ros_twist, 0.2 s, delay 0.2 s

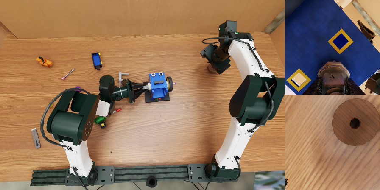R 495 -315 97, 24 -6 -97, -78 -60 -16, 84. L 374 19 89, 31 -93 -18, 72 10 69, 18. Camera 62 39 785, 37 -2 -93, -3 -100 1

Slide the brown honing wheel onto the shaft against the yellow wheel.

right_twist: {linear: {x: 0.012, y: -0.027, z: -0.006}, angular: {x: -0.08, y: 0.01, z: 0.01}}
right_gripper: {position: 0.085}
left_twist: {linear: {x: 0.000, y: 0.000, z: 0.000}, angular: {x: 0.00, y: 0.00, z: 0.00}}
left_gripper: {position: 0.007}
